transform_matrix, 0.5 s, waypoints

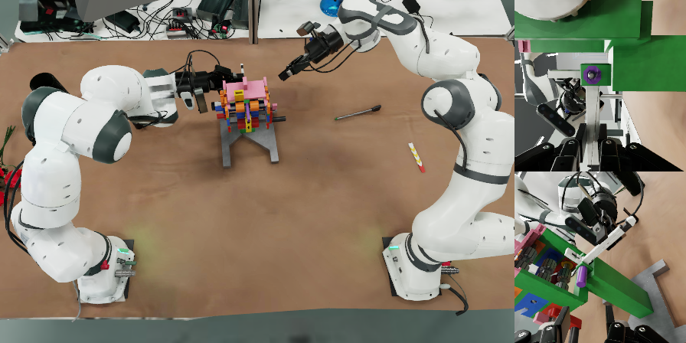R 571 -92 255, -48 81 -35, 68 9 -73, 42. L 578 57 240, 11 -99 -2, -1 2 -100, 14. Camera -177 3 1172, 39 0 -92, -1 -100 0
right matrix: 0.554 0.682 -0.477 0.571 0.584 0.089 0.807 -0.092 0.593 -0.726 -0.349 0.255; gripper: 0.042
left matrix: -0.994 -0.011 0.109 0.578 -0.109 0.019 -0.994 0.057 0.008 -1.000 -0.020 0.240; gripper: 0.014

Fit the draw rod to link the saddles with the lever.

right matrix: 0.358 0.853 -0.380 0.593 0.499 0.170 0.850 -0.293 0.790 -0.494 -0.364 0.188
left matrix: -0.994 -0.010 0.109 0.578 -0.109 0.019 -0.994 0.057 0.008 -1.000 -0.020 0.239; gripper: 0.000
